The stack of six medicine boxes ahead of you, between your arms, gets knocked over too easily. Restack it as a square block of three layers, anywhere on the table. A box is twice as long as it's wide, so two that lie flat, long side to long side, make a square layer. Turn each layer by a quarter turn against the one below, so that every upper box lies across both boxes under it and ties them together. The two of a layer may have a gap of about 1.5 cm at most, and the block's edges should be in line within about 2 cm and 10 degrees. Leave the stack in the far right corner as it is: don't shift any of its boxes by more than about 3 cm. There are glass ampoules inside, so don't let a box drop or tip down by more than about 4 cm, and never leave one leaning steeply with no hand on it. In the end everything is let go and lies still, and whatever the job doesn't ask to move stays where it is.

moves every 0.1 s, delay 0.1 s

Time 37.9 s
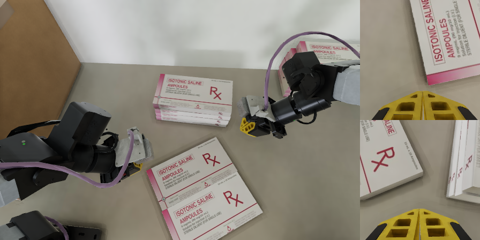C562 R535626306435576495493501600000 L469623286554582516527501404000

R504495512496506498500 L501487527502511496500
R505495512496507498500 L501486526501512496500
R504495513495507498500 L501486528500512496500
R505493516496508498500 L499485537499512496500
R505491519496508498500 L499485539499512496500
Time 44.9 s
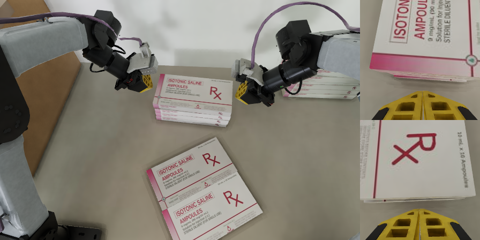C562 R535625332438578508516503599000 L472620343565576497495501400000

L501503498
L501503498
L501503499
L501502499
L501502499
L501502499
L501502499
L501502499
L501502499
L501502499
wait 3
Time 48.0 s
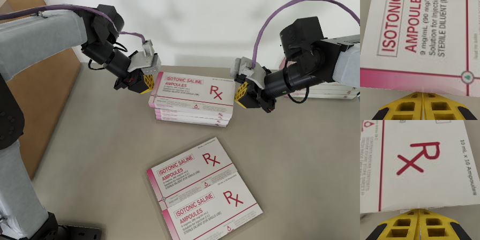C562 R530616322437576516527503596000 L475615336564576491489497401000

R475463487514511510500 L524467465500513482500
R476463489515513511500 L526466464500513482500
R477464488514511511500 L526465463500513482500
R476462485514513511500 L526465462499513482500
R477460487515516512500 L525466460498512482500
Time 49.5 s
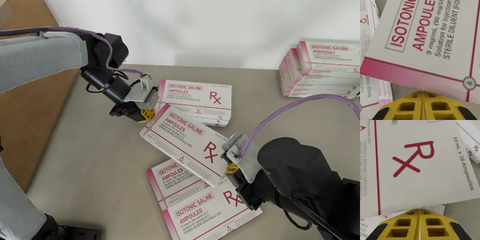C562 R521617277456578545572501569000 L477617312564571471463496407000

R478466490510526520500 L521472457493509485500
R477469491510527521500 L521475459494508484500
R475471490510527521500 L522478461494508484500
R476475489510527520500 L522481460494508484500
R476476489510526520500 L522482461494508485500
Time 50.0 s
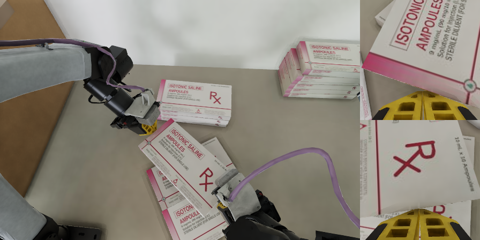C562 R516621259464578551582500558000 L479620302563568464454495411000

R475475488510525520500 L520483460494508486500
R472474488511523520500 L519485461494508486500
R470476486511521519500 L518487461493508487500
R470478488512519518500 L517488462493507488500
R468485492512515519500 L515497465492506489500
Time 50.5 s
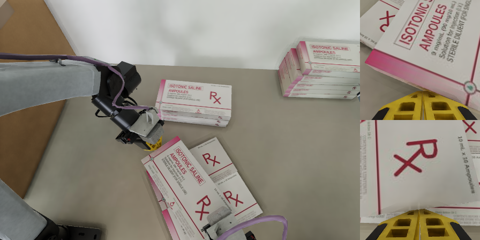C562 R513627246473579555588497548000 L482624294562566458448496415000

R467492497512511519500 L513506467490505490500
R471488506512509519500 L512502473490504491500
R476490512513507517500 L511504475489503492500
R482493517514505514500 L509504476488502493500
R489497514512503510500 L507503481491502494500
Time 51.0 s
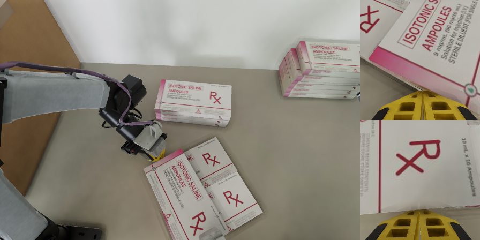C562 R509635239475579555590499543000 L483632290562565456444497417000

R494498511509502506500 L505502487494502495500
R498495508506502504500 L503496496497501496500
R502497504504502501500 L501496503500500496500
R503497504504502501500 L501495504500500496500
R502491501504502502500 L499492506499500497500
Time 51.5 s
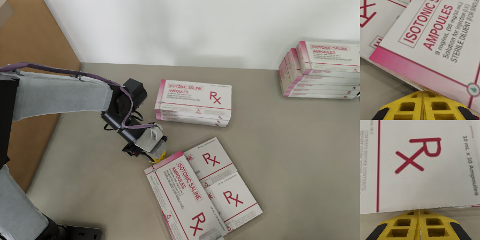C562 R510637239474579556590498543000 L483634290562565456444497417000

R500486499504502503500 L498490507499501497500
R500483497504502504500 L497489509
R497482498504502504500 L496489507
R495484498503501505500 L497490504
R495486498502501505500 L499492503499500498500
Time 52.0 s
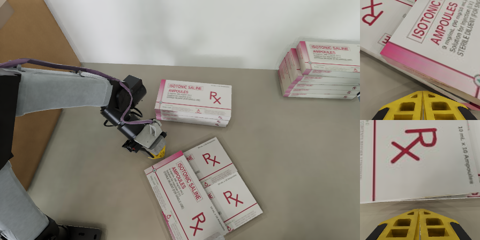C562 R511637237476579557591498542000 L482633293562565456444499417000

R495489497501500504500 L500493504
R496491496500499504500 L501493505500500498500
R496491497500500504500 L501493505
R495491498501500504500 L501493504
R495490499501500504500 L500494503
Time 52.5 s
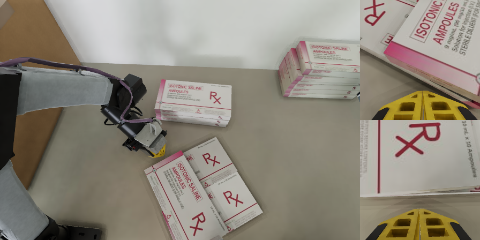C562 R511637236475579555590499543000 L483633293563565456443499418000

R495490500501500504500 L500494502
R495490501501500504500 L500494502
R495490501502500504500 L500494502
R495489501502500504500 L500494502
R495489501502500504500 L500494502
R495489501502500504500 L500494502
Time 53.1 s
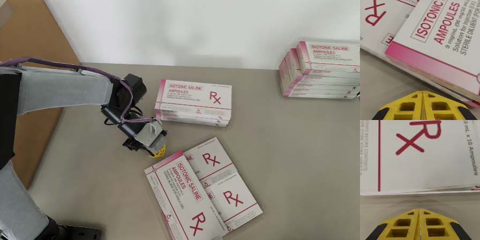C562 R511637235475580555590499543000 L483632294563565457443500418000

R495489501502500504500 L500495501
R495489501502500504500 L499496500
R495490502502501504500 L500497499
R496491502502501503500 L500498499
R497493503502501502500 L500498499
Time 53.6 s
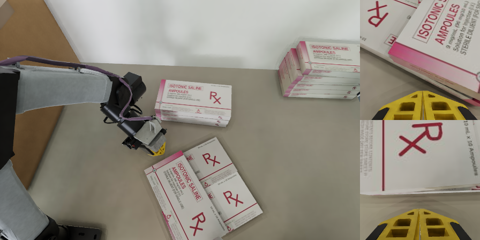C562 R511636235473579555590501543000 L483632294563565456443500418000

R498494503 L500498499
R497494502 L500498499
R497495502 L500498499
R497495502 L500498499
R497495502 L500498499
R497495502
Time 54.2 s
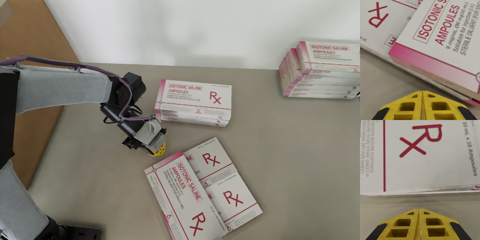C562 R511636235473579555590501543000 L483632294563564456443500418000

R497495502
R497495502
R497495502
R498496502
R499497502
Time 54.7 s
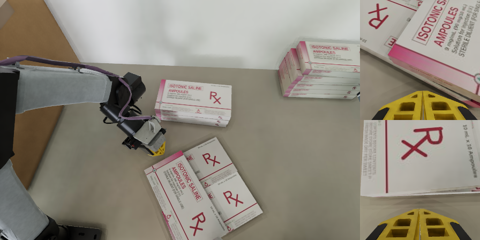C562 R510635235473579555590501543000 L483631294563564456443499418000

R500498501
hold
hold
R503489501501498499500 L497486501
R506479500502496497500 L494473501
